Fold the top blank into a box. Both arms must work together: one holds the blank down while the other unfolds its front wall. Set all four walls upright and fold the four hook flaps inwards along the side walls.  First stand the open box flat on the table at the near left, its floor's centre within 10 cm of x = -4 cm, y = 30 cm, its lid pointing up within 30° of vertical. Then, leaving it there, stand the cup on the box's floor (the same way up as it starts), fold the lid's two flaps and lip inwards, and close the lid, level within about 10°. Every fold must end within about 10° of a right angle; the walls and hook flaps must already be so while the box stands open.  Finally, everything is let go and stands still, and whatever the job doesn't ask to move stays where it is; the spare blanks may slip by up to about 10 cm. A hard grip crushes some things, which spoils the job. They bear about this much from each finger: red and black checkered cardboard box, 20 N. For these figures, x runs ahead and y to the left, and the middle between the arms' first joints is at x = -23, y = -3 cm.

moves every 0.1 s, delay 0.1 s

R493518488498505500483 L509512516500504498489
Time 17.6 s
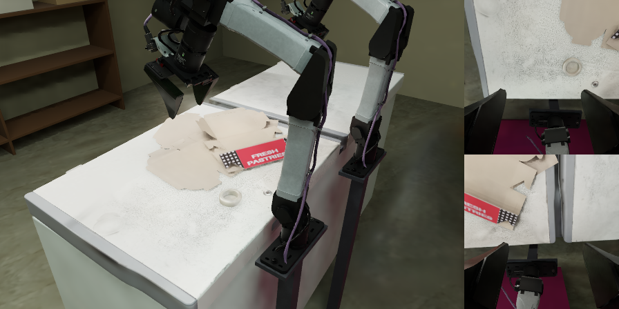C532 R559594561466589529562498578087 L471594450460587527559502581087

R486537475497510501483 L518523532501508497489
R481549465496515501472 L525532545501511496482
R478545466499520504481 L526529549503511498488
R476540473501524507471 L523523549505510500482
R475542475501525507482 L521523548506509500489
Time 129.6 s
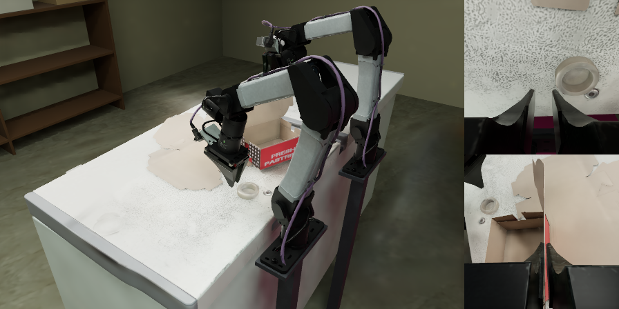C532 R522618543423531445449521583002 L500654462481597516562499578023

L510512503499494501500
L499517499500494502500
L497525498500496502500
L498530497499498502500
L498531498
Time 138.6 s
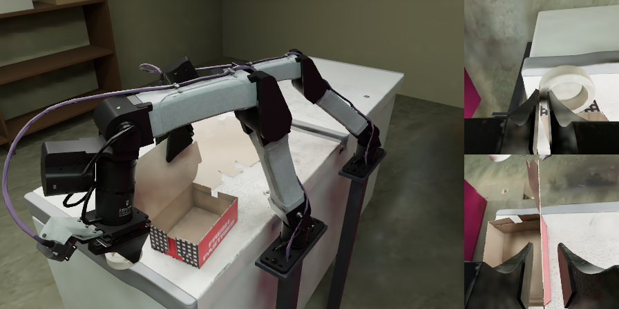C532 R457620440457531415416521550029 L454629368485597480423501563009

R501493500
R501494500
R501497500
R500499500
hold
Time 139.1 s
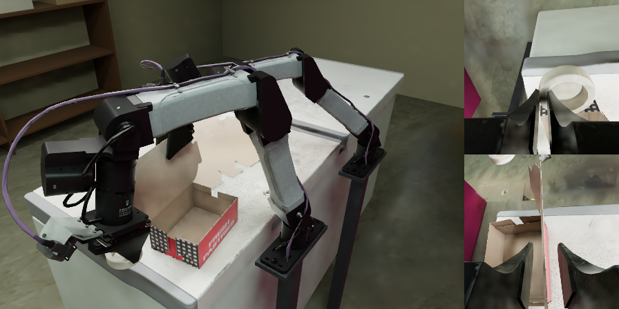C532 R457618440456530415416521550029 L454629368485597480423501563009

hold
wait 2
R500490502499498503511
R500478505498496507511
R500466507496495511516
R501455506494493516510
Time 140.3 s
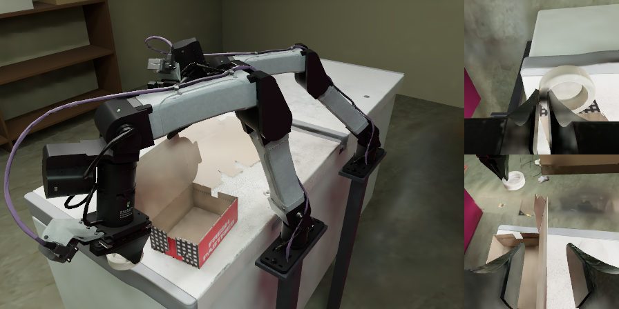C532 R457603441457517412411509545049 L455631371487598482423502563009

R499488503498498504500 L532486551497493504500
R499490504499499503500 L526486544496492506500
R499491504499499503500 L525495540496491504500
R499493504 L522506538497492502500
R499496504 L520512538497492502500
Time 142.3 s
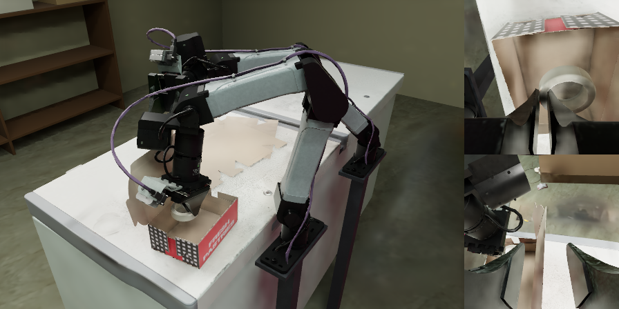C532 R456599442457513411410505544049 L476642415486597478418501557009

hold
hold
L501513501
L502525502
L503535502
L499536503
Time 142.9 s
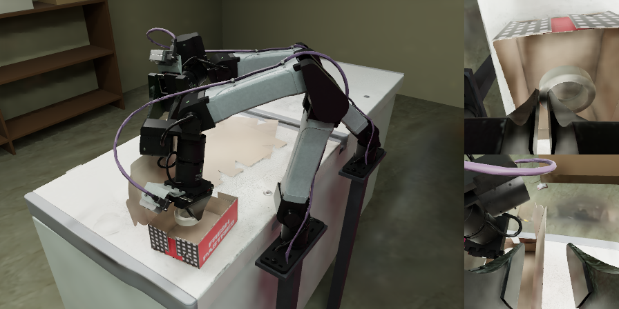C532 R456599442457513411410505544049 L478647415489597478418503556009

L494533503501500503500
L492532503501500503500
L491527503
L492524503
L493520503
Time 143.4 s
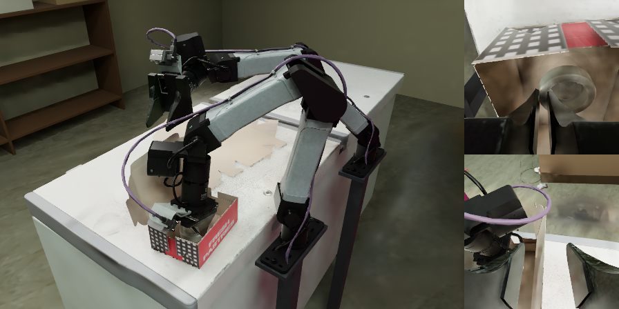C532 R456599442457513411410505544049 L480659415488597478417502556009

L494518503
L495514503
L496510503
L498507503500501500511
L499507503500501499511
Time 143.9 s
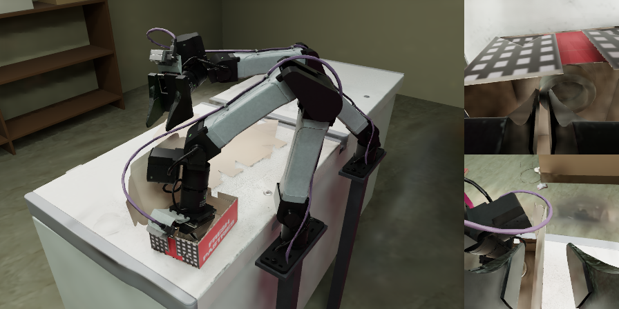C532 R456599442457513411410505544049 L478663415486597478417500556010

L501506503500501498509
L500505502
L500503501
hold
L500486501
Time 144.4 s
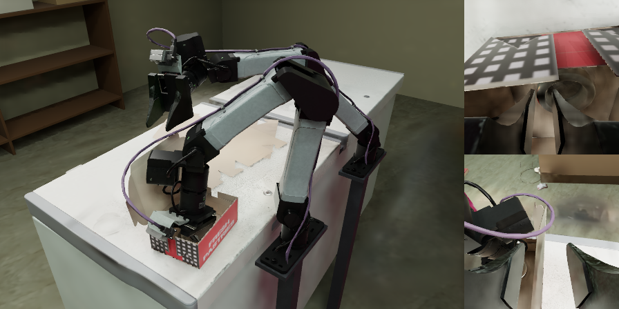C532 R456599442457513411410505544049 L478664415487597478417502556019

L500473500
L498456500500500501495
L497443500500500501495
L497436497502500501491
L500436494503500499493
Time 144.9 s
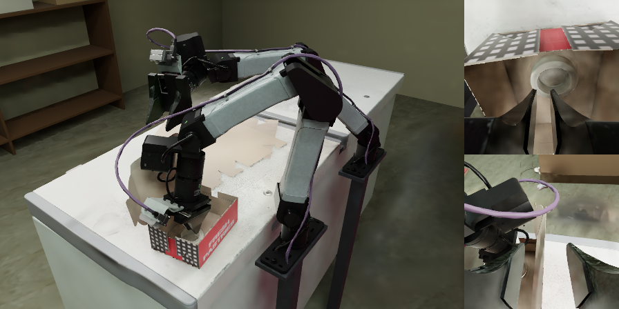C532 R456599442457513411410505544049 L474654416484596478417499556014

L496448481510500498494
L491460471516500498495
L485473462522502498495
L479481464527506499500
L473481466530508503500
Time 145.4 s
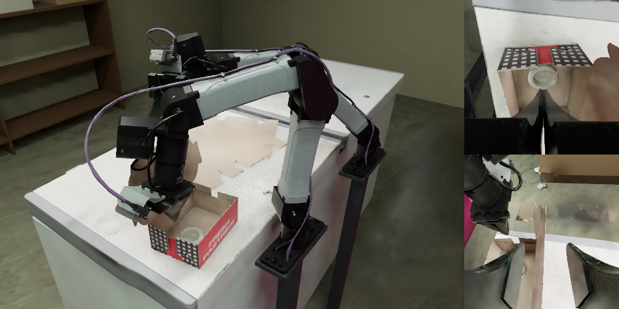C532 R456599442457513411410505544049 L466637402483598488413491548000

L470478468531509506500
L465477479531509507500
L462479490531508508505
L457484510531507507500
L453487526531505506500
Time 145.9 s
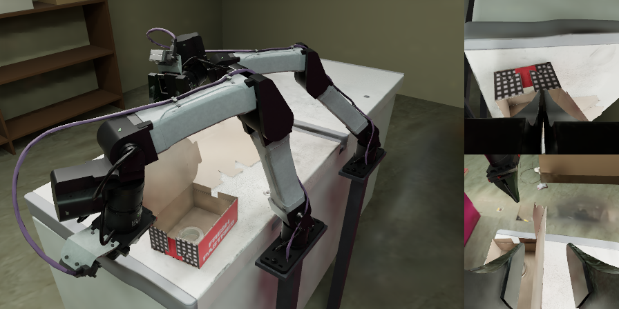C532 R456599442457513411410505544049 L449634384477596517415472544000

L460491538527504505500
L467494545523502504500
L482498551518501502500
L488502549513499502500
L493502535509499502500
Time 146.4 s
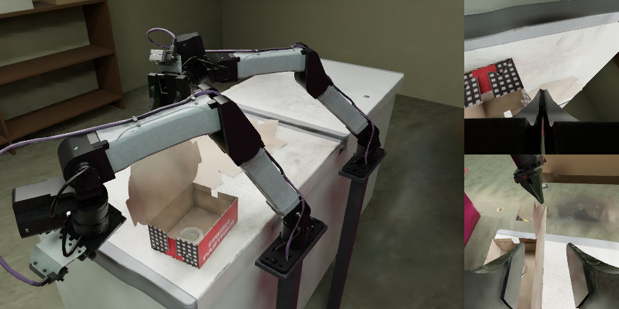C532 R456599442457513411410505544049 L436636395476589539417460540000

L494492519506498504500
L491479506504498508500
L494478504504498508500
L496478504504499507500
L497478504504499507500
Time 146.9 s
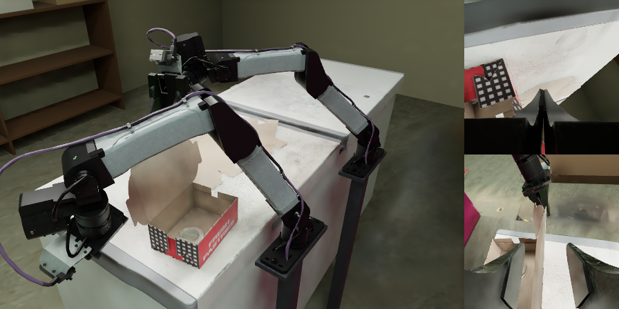C532 R456599442457513411410505544049 L435641401479588542416461538000

L499481504503500506500
L499487502503500504500
L500494501
hold
hold
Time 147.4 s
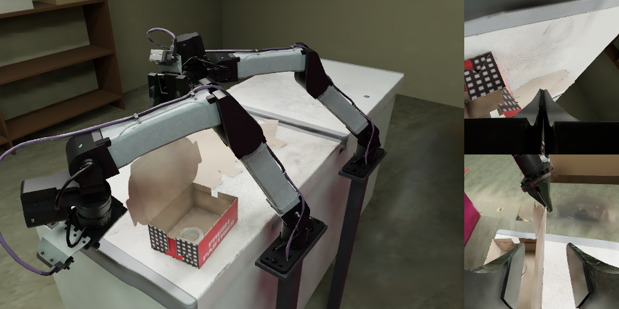C532 R456599442457513411410505544049 L434635403473585545419455536000

L501502499
L501502499
L501502499
L501502499
L501502500
L501502500
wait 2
R499500502499500501500
R497500504498500501500
R496500505
R495502508
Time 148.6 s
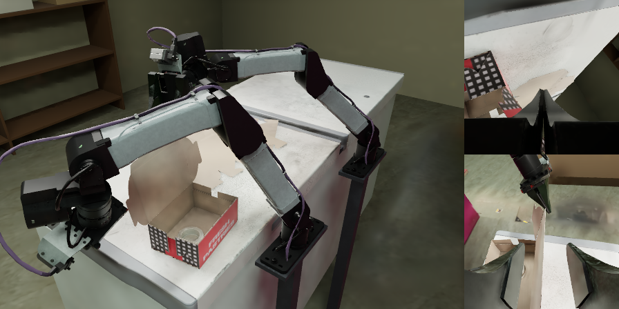C532 R456598442457512411410504544049 L434635403473585545418455536000

R497514506500499496500 L500502500
R500524504501499493500 L500502500
R503535501503499489500 L500502500
R505544499505499484500 L500502500
R506552498506499482495 L500502500
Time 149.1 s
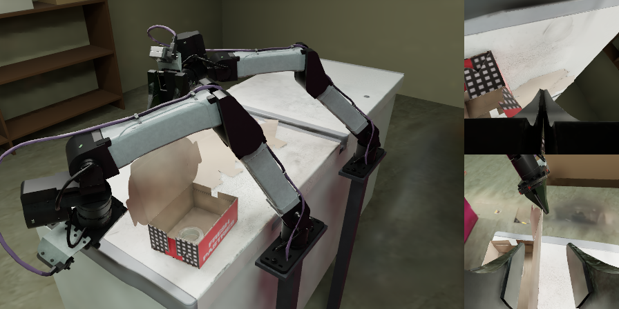C532 R456598443456512411411505544049 L434635403473585545418455536000

R506556497506499482495 L500502500
R504557498506499483490 L500502500
R503559497507499483490 L500502499
R502554497506499485490 L500502500
R501545497505499488490
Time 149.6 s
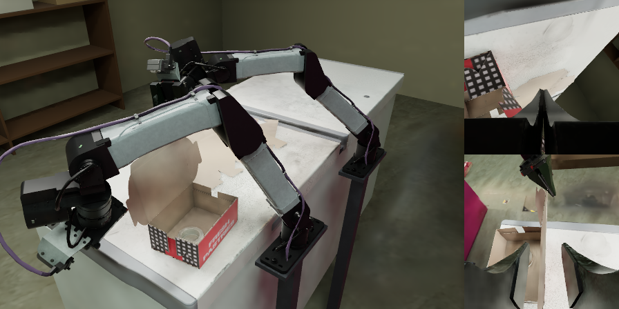C532 R458606444459521411412514545036 L434635403473585545418455536000

R502535497503499491490
R501528497503499494490
R500527497502499494490
R500527497502500494490
R500525497502500495490
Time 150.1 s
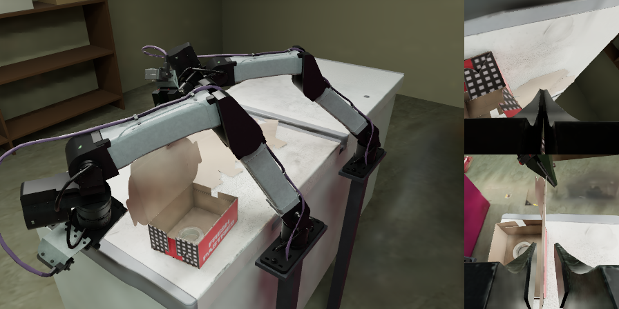C532 R458611444460525412412518545018 L434635403473585545418455536000

R500520498502500496492
R501515499501500497494
R501510501
R501506501
hold
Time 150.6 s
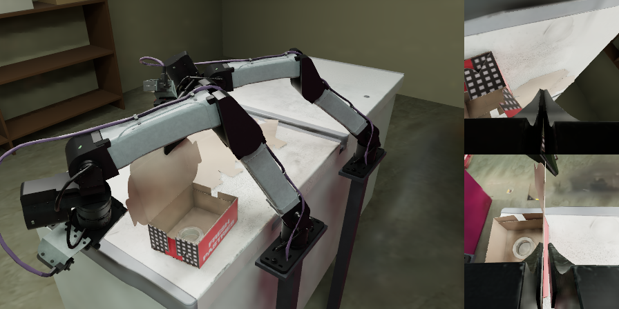C532 R458617443461528412413521545005 L434635403473585545418455536000

R499497501
R499497500
R499497500500500501495
R499497501500500501495
R499497501
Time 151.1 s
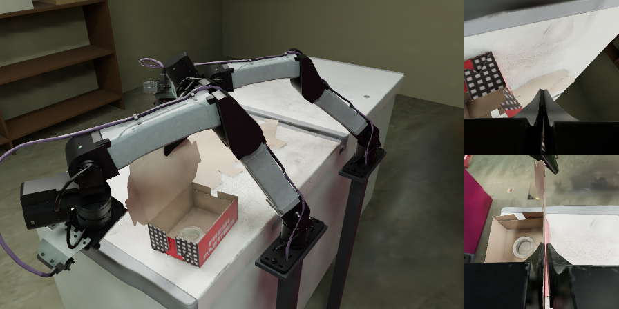C532 R458617443461528412413521545002 L434636403473585545418455536000

R499497501
R499497501
R499497500500500501505 L506498500500501500500
R499497500 L512496500500502500500
R500497500 L517495500500503500500
R499498500 L523493500500503499500
R500498500 L525489500
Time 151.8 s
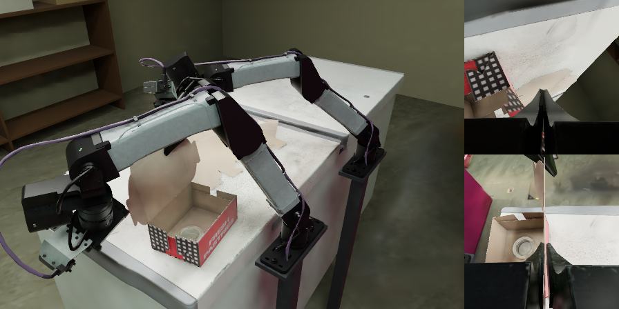C532 R458617443461528412413521545002 L436637402475585546418456537000

L526484499
L527480499499502503500
L527480499499502503500
L528483502499501502500
L529485505
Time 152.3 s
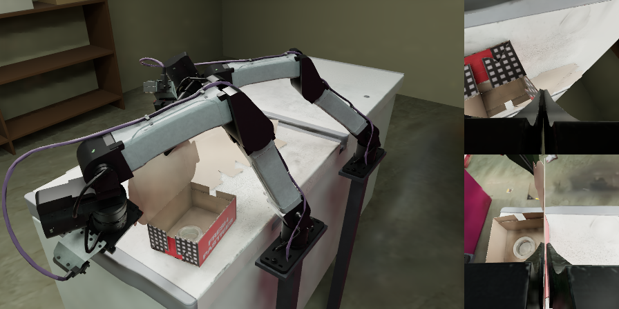C532 R458617443461528412413520545002 L443635401476585546419456538000

L530485509
L529485510
L527486512
L525487513
L521489514
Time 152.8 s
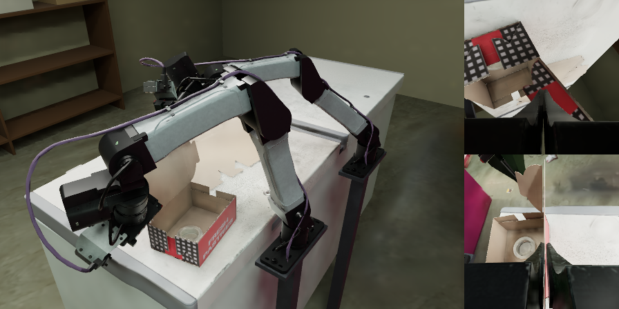C532 R458617443461528412413520545002 L452633404477585547418457538000

L518490514499501503500
L512492510499501503500
L507492505498500503500
L503493503498500504500
L502493503498500504500
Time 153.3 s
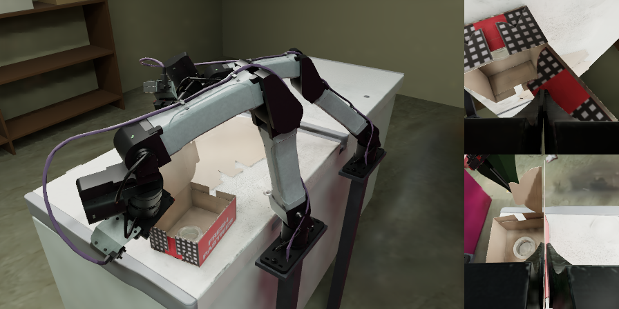C532 R458617443461528412413520545002 L457632406478585547418457538000

L502493503498500504500
L502493503498500504500
L501493503499500503500
L500496502
hold
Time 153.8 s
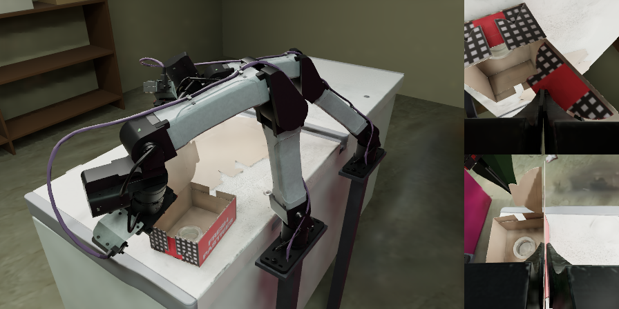C532 R458617443461528412413520545002 L458630407475585546419456539000

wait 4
L499500486499500500500
L499500471497499499500
L515505463487498496500
L533512459477497493500
L551518465469496490514
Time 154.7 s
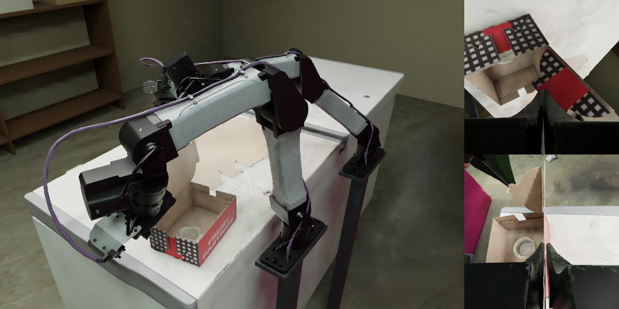C532 R458617443461528412413520545002 L459631401474588540419458540000

L559517468463496490505
L551513479462496492505
L542514489464496492500
L531514510470495493517
L524513527474494494514
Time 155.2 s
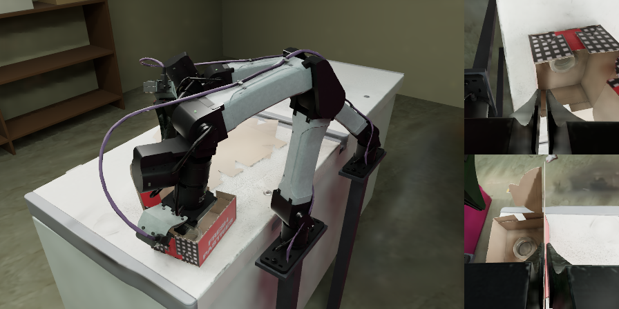C532 R458617443461528412413520545002 L480637399484599504415484550009

L518512530478492496517
L515512528480490497510
L509520511485488498505
L504528498489488499500
L499530489492489501495
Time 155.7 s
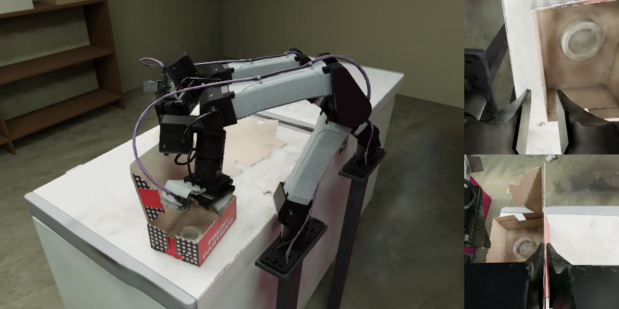C532 R458617443461528412413520545002 L489643415490598484416500554028

L494527488493493503495
L490516489494495504490
L490507490495497504490
L491501491495498503490
L494501492495498501492
